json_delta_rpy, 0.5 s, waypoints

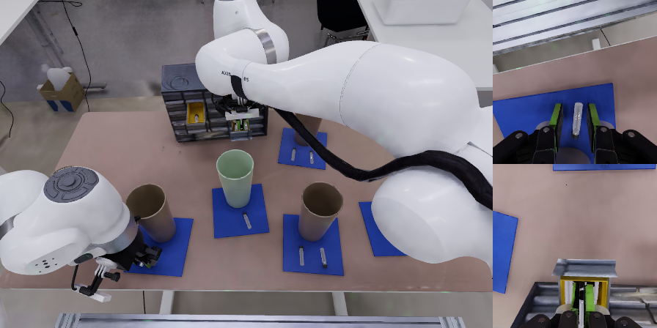R 580 32 126, 0 0 -100, -9 100 0, 8. L 231 268 20, 0 0 -100, 24 97 0, 27. Camera -2 1 717, 60 2 -80, 0 -100 -2

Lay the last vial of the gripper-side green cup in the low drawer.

{"right": {"position": {"x": 0.0, "y": 0.0, "z": -4.0}, "rotation": {"roll": 0.1, "pitch": -0.2, "yaw": 0.1}, "grip": 0.27}, "left": {"position": {"x": 1.0, "y": 1.5, "z": -0.4}, "rotation": {"roll": 0.1, "pitch": 0.0, "yaw": 0.1}, "grip": 0.00}}
